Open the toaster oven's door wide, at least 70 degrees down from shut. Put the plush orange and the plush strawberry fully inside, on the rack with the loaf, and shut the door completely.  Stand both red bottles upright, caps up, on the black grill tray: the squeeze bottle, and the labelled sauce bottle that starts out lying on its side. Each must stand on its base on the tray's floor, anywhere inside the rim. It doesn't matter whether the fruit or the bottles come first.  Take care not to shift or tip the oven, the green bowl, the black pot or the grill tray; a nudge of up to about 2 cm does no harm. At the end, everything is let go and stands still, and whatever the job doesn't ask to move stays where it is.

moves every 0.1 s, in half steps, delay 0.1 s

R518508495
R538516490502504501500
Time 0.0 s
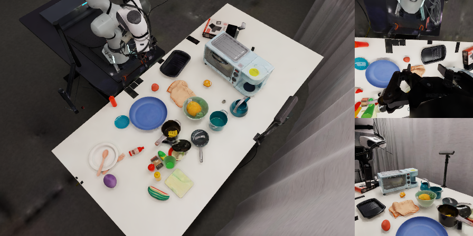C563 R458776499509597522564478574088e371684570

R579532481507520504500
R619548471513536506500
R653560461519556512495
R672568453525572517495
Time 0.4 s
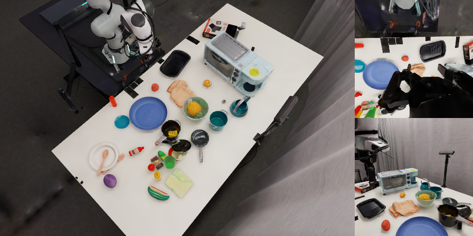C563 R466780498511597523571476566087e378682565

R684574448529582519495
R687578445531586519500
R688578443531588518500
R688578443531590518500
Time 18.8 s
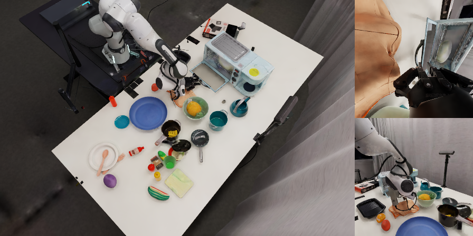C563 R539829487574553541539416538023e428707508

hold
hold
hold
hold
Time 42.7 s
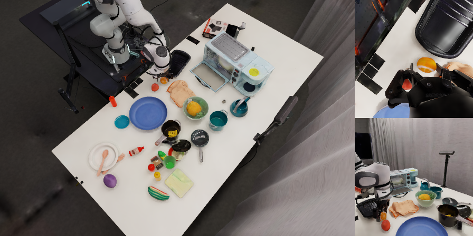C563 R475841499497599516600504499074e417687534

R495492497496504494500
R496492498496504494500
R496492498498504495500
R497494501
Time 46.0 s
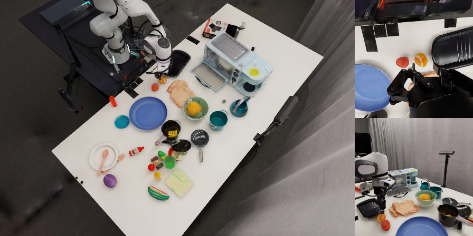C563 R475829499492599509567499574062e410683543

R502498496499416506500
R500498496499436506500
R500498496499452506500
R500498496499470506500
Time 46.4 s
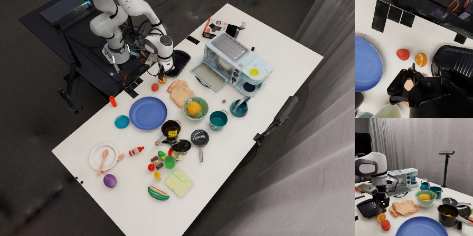C563 R475828499489599505537499593062e410683543

R500498496499482506500
R500498496499490506500
R500498496499494506500
R500498496499496506500
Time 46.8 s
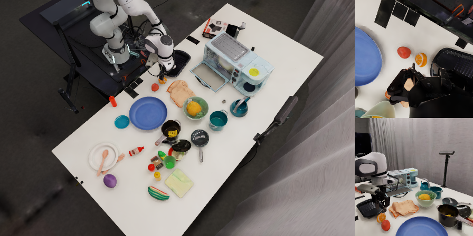C563 R475828499488599504527499596062e410683543

R500498496499496506500
R503498495
R503500495
R502502496
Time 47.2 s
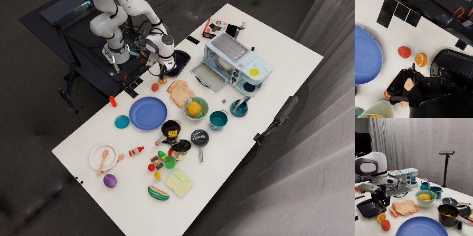C563 R475828499486599504524500597062e410683543

R499504497
hold
hold
hold
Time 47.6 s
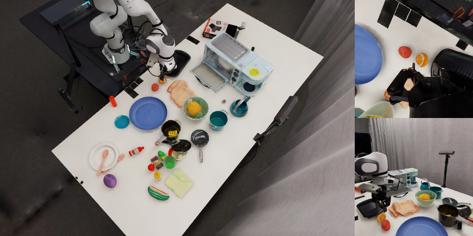C563 R475828498485599504524500597062e411683543

hold
hold
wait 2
R496522500499492497500
R493546501499484497500
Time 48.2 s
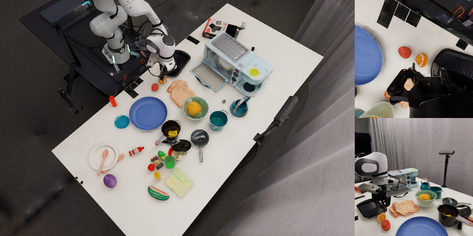C563 R475829498485599504525500597062e411684542

R489568504499486497500
R487586505500488496500
R488580505502492496500
R491568505
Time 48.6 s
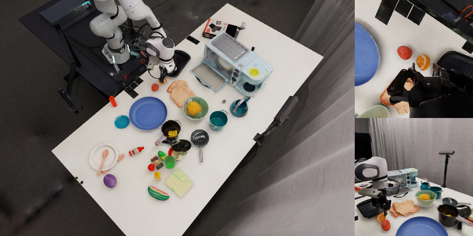C563 R474836498485599502519501598062e415685538

R496542505
R501522503
R504510502
R504502500
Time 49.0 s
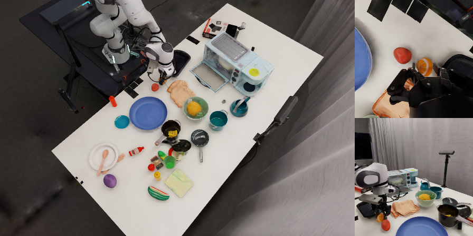C563 R473843499484599503518499598062e419688534

R504502500
hold
hold
R497504501
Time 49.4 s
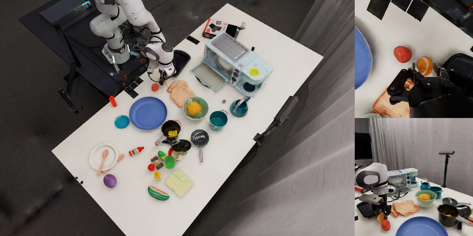C563 R474843498486599503518500598062e419688534

R496504503
R496502503
R496500503
hold
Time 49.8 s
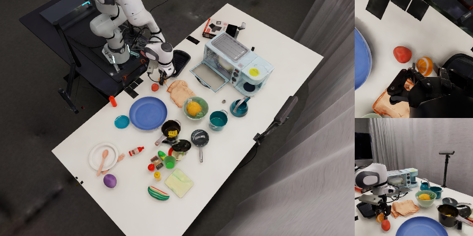C563 R473843499486599503518500598062e419688534

hold
hold
R500498500500500500460
R500498500500500500460
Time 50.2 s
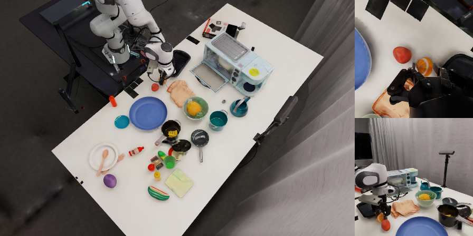C563 R473843499486599503518500598060e419688534

R500498500500500500460
R500498500500500500460
R500498500500500500460
R500498500500500500460
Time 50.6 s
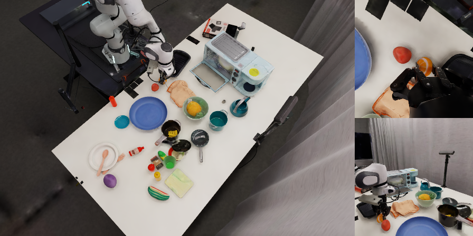C563 R473843499486599503518500598042e419688534

R500498500500500500460
hold
R503482499
R503466499
R513438502500502500490
R522412506504504502490
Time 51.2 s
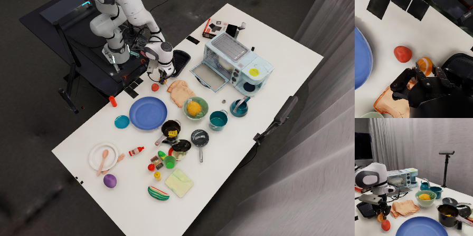C563 R474842498487599502518501598042e418687535

R551402523520518501490
R581402535536528500490
R608418544553540497490
R624436547565548494490
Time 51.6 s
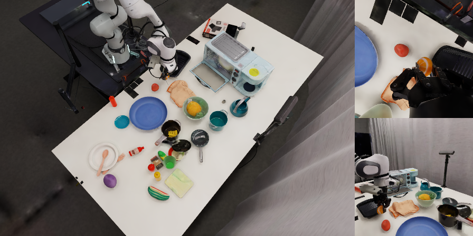C563 R480829500488599510529494595042e414685540

R634456548572552493490
R642470547576554491490
R647480541580554492490
R651482537582556491490
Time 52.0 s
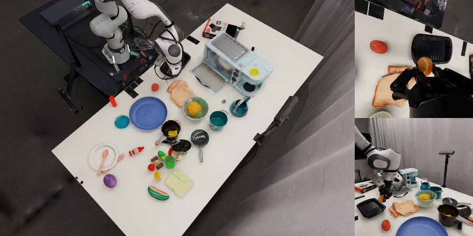C563 R496820508499591542553465577042e418688535

R657482535586556493490
R660478532588556492490
R662476528590556493490
R664474525592556494490
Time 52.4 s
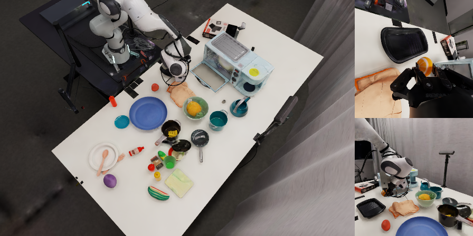C563 R513818513515573567568443546042e426695523

R663474527592556494490
R661476530592556494490
R646478538577544493490
R632480545562534492490
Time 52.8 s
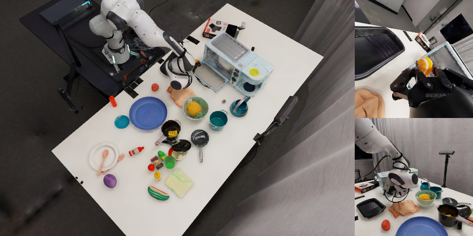C563 R533817519538541583574433498042e433708511

R610478543541522493490
R594474540526514493490
R574476525514508494490
R563480517509506495490
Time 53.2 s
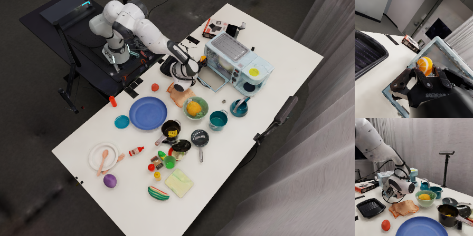C563 R547817527549521584572436474042e438717506

R548484506506506496490
R539486497506506496490
R530488493507506495490
R529488490507506495490
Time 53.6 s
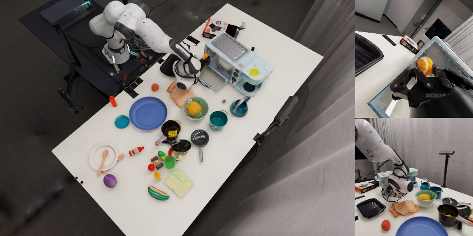C563 R551816531549520585572436473042e440717507

R527488491507506495490
R527486491507506495490
R523488494504506495490
R516492495504504495490
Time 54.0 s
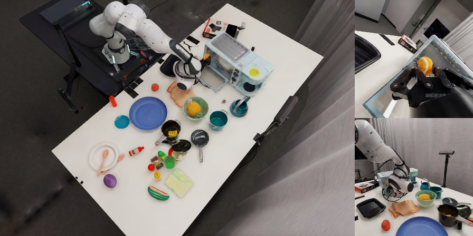C563 R553816530551519584571436471042e440718507

R508494497
hold
hold
R496498498
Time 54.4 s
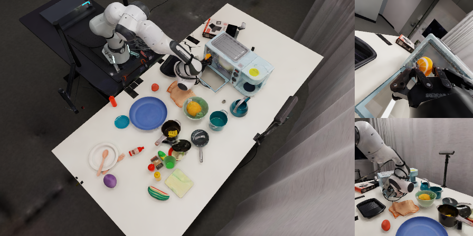C563 R555815530552517583570436469042e440720506

R496498500
R495498502
R496500503
R496500503
R496500503
R496500503
R496500503
R506500519
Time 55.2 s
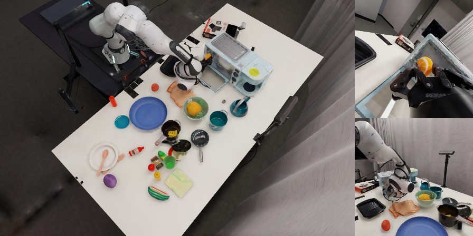C563 R555815529553516583569435469042e440720506

R519500534
R536502549
R548508557
R553512555
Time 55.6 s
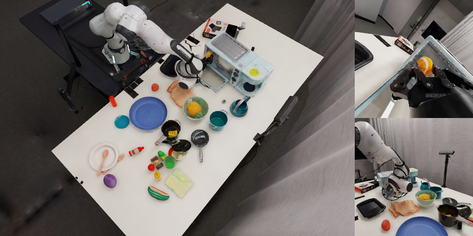C563 R556814532552515584569435468042e441720506

R554512549
R549512535
R546512525
R535510511
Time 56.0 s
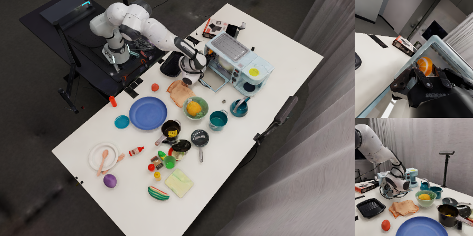C563 R562814542552515584569435469042e444721509

R526510502
R520508496
R518508495
R515506496
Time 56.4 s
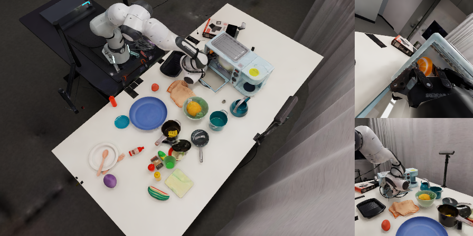C563 R564815543552515584569435469042e446722510

R515506496
R514506498
R511506501
R506504501
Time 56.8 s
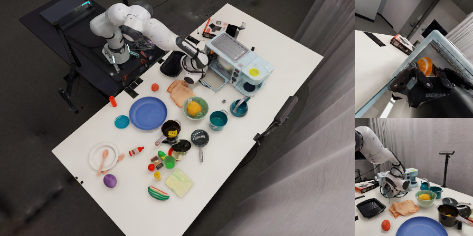C563 R566815543553516584569434469042e446722510

hold
hold
R497500496
R497500496
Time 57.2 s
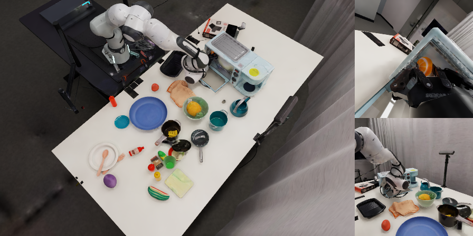C563 R567815543553516583569435469042e447723510

hold
hold
hold
R496498503
R496498503
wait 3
R497498501500498500521
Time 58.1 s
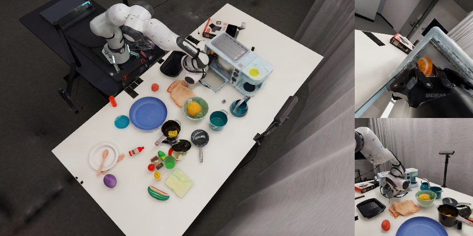C563 R567816543553517583570435469042e447723510

R497496501500498500521
R497496501500498500521
R497496501500498500514
R497496501500498500505
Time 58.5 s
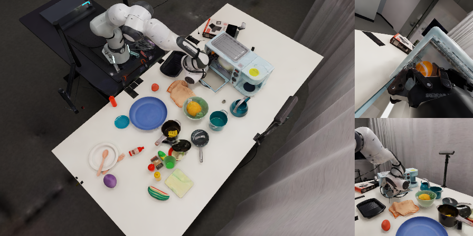C563 R567816543553517583570435469057e447723510

hold
R489498490
R478500480
R465500467
